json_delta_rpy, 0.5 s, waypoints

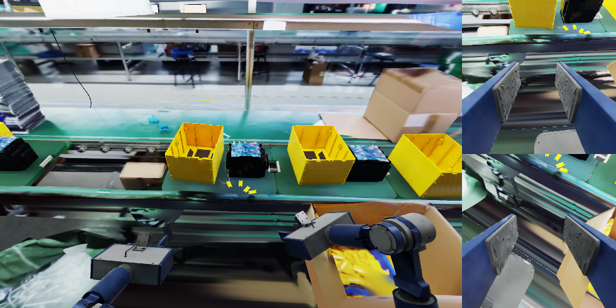R 458 -177 254, 51 29 -81, 49 -87 0, 49. L 435 211 250, 76 -7 -65, -9 -100 0, 38. Base. Camera 115 0 854, 76 0 -65, 0 -100 0

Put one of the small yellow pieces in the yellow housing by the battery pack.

{"right": {"position": {"x": 0.2, "y": 0.1, "z": 0.2}, "rotation": {"roll": 0.4, "pitch": -0.4, "yaw": 0.1}, "grip": 0.56}, "left": {"position": {"x": -0.3, "y": -0.1, "z": -0.3}, "rotation": {"roll": 0.0, "pitch": 0.4, "yaw": 0.6}, "grip": 0.43}, "base": {"forward": 24.8, "left": -5.6, "turn_left": 0.0}}
